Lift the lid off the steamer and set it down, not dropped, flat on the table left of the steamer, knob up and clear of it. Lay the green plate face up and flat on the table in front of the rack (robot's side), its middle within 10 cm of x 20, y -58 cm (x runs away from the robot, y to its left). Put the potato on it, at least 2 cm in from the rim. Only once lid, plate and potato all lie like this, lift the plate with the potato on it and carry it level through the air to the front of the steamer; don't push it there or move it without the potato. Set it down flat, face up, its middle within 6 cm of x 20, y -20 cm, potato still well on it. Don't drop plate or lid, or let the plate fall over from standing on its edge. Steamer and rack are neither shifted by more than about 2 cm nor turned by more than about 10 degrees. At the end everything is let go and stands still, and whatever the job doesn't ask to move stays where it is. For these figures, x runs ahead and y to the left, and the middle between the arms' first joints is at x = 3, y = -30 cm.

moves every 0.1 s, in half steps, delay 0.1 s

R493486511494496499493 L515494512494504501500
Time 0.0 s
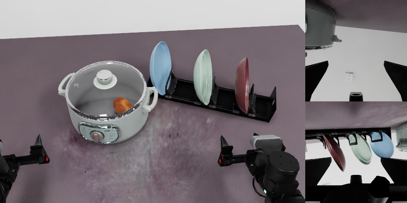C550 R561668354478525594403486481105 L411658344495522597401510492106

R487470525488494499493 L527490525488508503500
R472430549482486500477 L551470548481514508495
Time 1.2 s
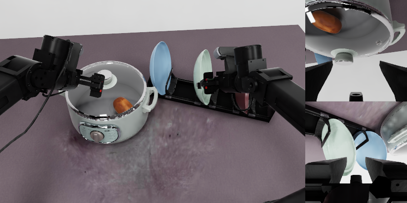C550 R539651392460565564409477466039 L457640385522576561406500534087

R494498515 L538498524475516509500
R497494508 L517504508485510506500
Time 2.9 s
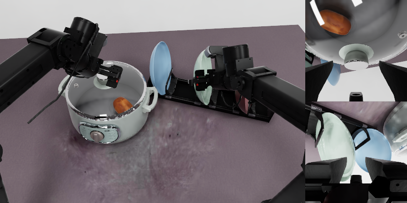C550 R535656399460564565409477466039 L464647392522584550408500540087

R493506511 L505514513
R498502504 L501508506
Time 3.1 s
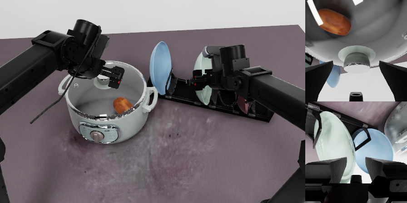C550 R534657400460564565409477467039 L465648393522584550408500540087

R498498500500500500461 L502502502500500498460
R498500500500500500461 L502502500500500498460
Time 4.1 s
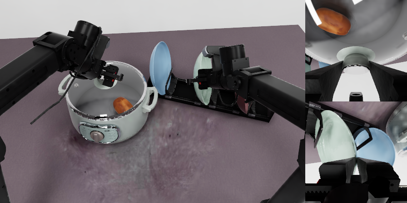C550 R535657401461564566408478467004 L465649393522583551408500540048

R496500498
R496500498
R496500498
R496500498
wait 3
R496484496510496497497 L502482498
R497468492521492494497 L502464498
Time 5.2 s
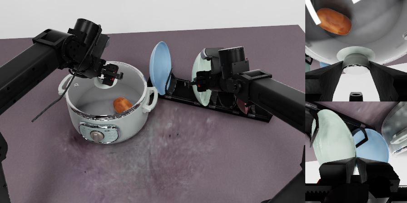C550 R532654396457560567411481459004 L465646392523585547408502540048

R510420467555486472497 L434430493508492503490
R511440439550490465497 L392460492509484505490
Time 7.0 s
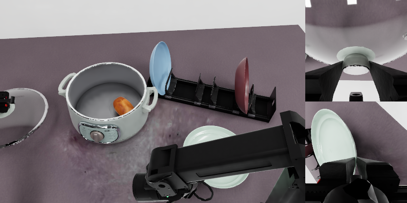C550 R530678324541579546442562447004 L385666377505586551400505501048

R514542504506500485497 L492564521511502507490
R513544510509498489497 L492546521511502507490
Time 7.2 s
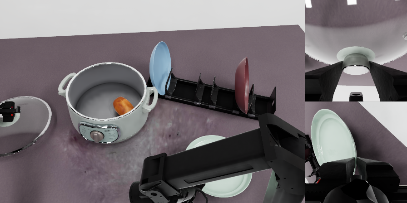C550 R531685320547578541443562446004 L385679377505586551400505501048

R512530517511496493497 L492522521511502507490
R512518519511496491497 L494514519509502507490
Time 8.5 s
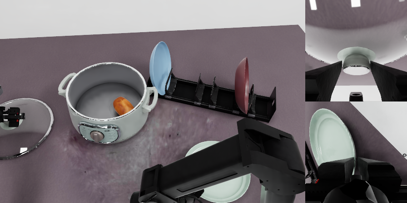C550 R531692320546577543444563447018 L384683380504583556400502503072

R510490517507498493500 L494496497500498502521
R510490515507496493500 L494496497500498502506
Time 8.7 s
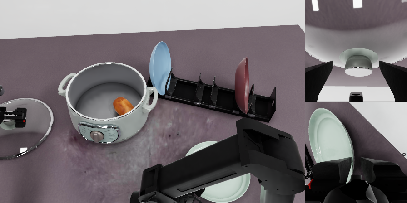C550 R532691321547577544444564447019 L384683380504583555400503503092

R507492511505498494500 L494496499
R503494506 L494496499
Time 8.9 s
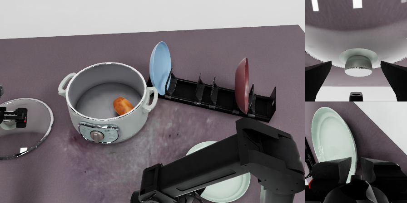C550 R532691322548575545446566448019 L384683380504583555400502503093

R502496502 L496498500
R491486491 L497478492
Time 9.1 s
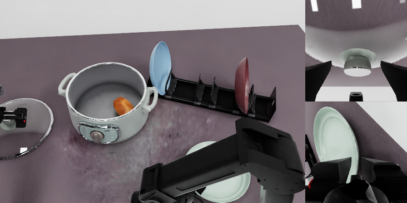C550 R533690322549575546447567448019 L384683380503583555400502503093

R482474482498500502500 L498460482
R473452469495502506500 L509426471498500500500
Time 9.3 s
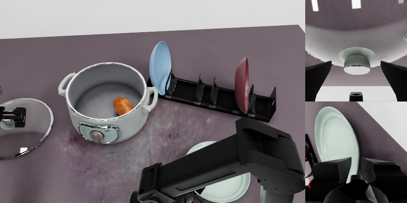C550 R531688321548575546447567448019 L383679378502583556400501502093

R470434458491504507500 L524404464494500495500
R500436486483510522500 L561398475485494488500
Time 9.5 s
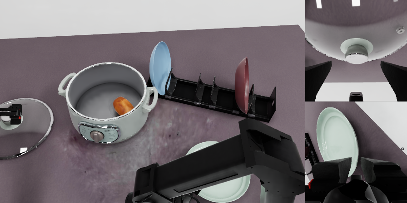C550 R527682318546577545445564446019 L384669376502583556400501502093

R530448515478516536500 L590408488478490481500
R548456540473518541500 L615426495470486477500
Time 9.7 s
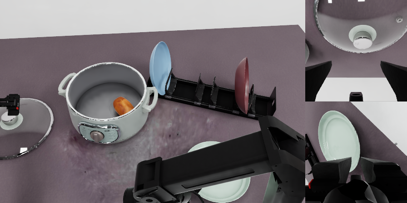C550 R530677319540584537435554446019 L393659376505585552400506500093

R545464543473514545500 L617438495468482476500
R547468546473510547500 L627466498467480474500
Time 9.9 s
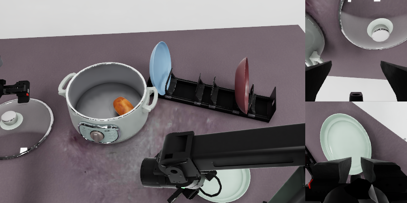C550 R535672324529591528425540447019 L404651377509589545401512496093

R547470546473508547500 L633484501465480474500
R548480542475508547500 L634500505464480476500
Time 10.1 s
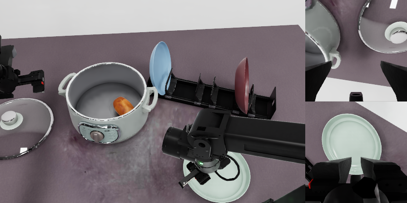C550 R541669329517597518417524450019 L417648378515592537403520490093

R548488540474506549500 L636508509466480476500
R546498535476506552500 L636512511466480478500
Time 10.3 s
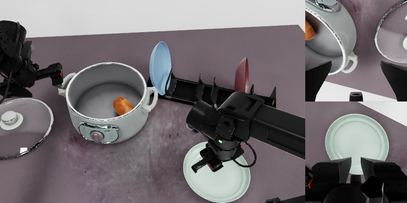C550 R547668332504599509411508454019 L430648379520594529405525483093

R545504533478504552500 L638510511466480478500
R543510527480504554500 L638512509466480476500
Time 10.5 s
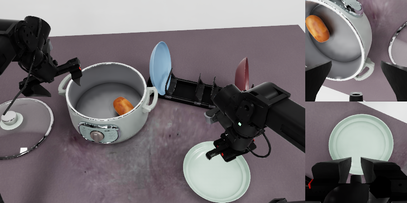C550 R554668335490600501409491460019 L443649381525595521408529475093

R543514527480504554500 L638516509466480476500
R548522523480504554500 L618544509472484483500
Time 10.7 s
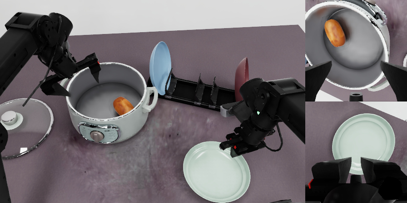C550 R559670338475597494410474466019 L457649383531594514412534468093

R552524524484506555500 L598570507477488489500
R556526524486508553500 L561570509489492495500
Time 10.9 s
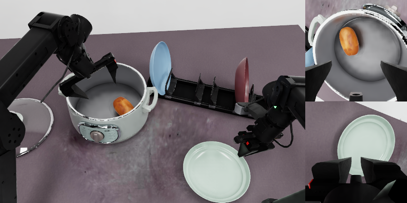C550 R565673339460591487414458473019 L467655383534594508414535462093

R555526526486508551500 L535560510496494498500
R542520523491506541500 L513534508
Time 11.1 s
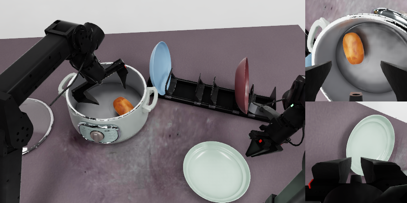C550 R572677341446582482420443481019 L471661383536593507415535460093

R528514517496504532500 L506516505
R509502511502502520500 L500510502
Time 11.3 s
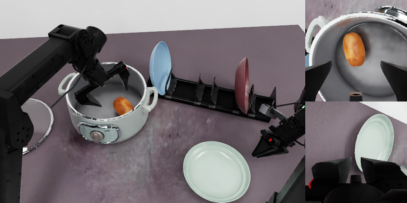C550 R576679342438576481425436484019 L471661384536593508416536459093

R499496510505502511500 L500510500
R491492509505502507500 L500510498
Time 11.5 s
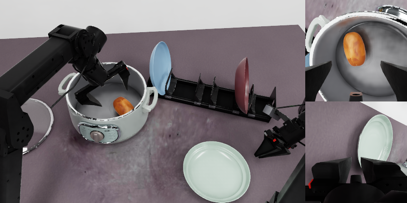C550 R576679342437575480427434484019 L471661384536593508416536459093

R493492509505502507500 L500510498
R493494507505502507500 L500508500
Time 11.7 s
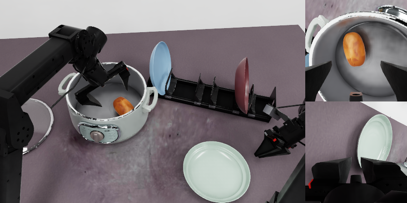C550 R576679342437575481427434484019 L471662384536593508416535459093

R493494507505502507500 L498504500
R495496506
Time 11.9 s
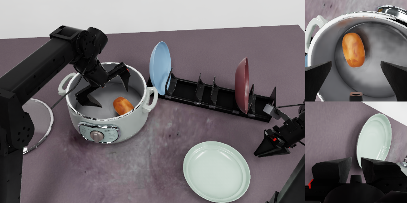C550 R576679343435574482428433483019 L471663384535593507416535459093

R496498504
hold
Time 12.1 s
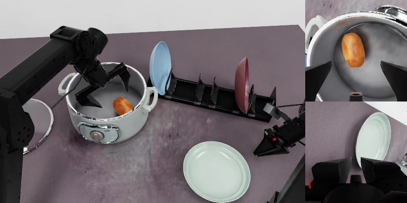C550 R576678343435574482428432483019 L471663384535593507416535459093

hold
hold
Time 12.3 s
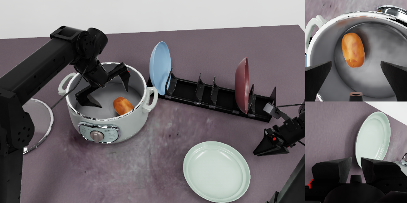C550 R575678343434573483429432483019 L471663384535593507416535459093

hold
L506512503
L512526503
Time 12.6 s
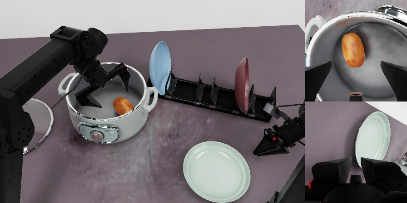C550 R575678343434573483429432483019 L471663384535593507416535459093

L517544506
L523554507
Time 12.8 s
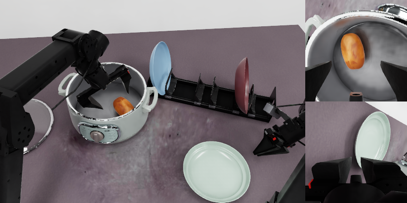C550 R575678343434573483429432483019 L472666384535593507416535459093

L521550508
L517540508
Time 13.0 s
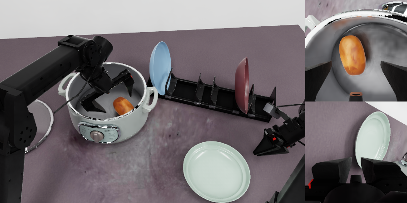C550 R575678343434573483429432483019 L474672384535593507415535459093

L513530508
L509528505
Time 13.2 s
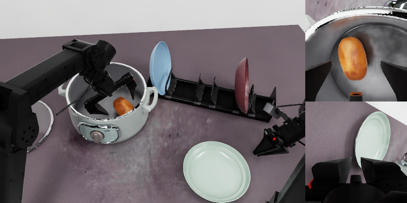C550 R575678343434573483429432483019 L476675385535593507416535460093

L508522503500500500473
L506518503500500500473
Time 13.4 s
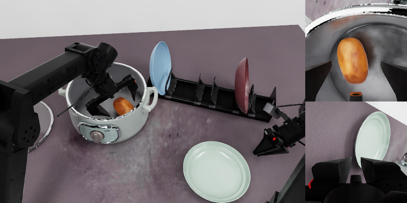C550 R575678343434573483429432483019 L476677385535593507415535460082

L504512502500500500460
L504512500498500500460
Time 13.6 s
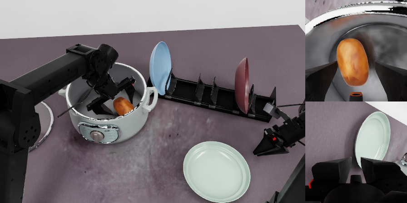C550 R575678343434573483429432483019 L477677386537593509416537461057

L496512498496500504460
L496512496496498504460
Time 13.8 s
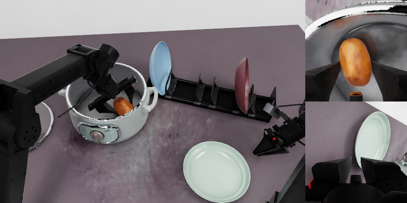C550 R575678343434573483429432483019 L478677386536593509416537461057

L496512496496498504460
L496512496
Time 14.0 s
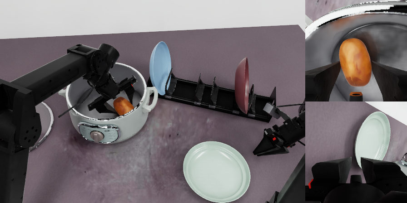C550 R575678343434573483429432483019 L478677386536593508416537460057

L494512495
L494512495
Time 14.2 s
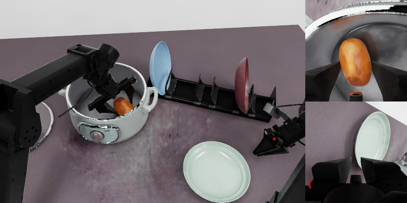C550 R575678343434573483429432483019 L478677386536593508416537460057

L494512495
L496510496
L496510498
L496510498
L494490499500500502490
L492470499
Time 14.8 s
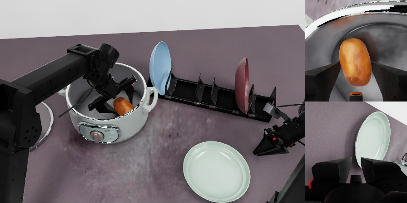C550 R575678343434573483429432483019 L478677386536593508416536460057

L488428501504500498490
L491386507511502493490
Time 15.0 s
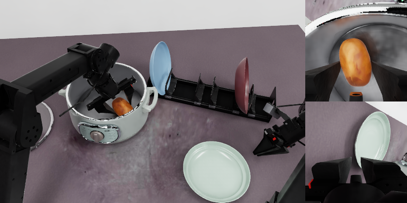C550 R575678343434573483429432483019 L475675385533594506415532458057

L497352512515502488490
L497340506517504488490
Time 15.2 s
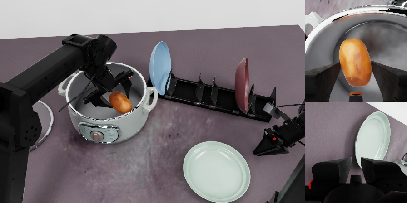C550 R575678343434573483429432483019 L475663387534593511416536460057

L535376472509504489490
L573418442503504490490
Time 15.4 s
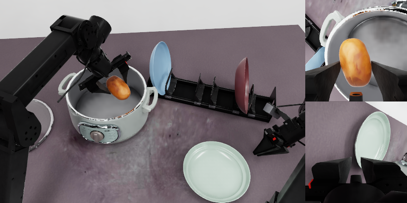C550 R575678343434573483429432483019 L475649388536592516417540462057

L608460419497504494490
L620472417499502492490
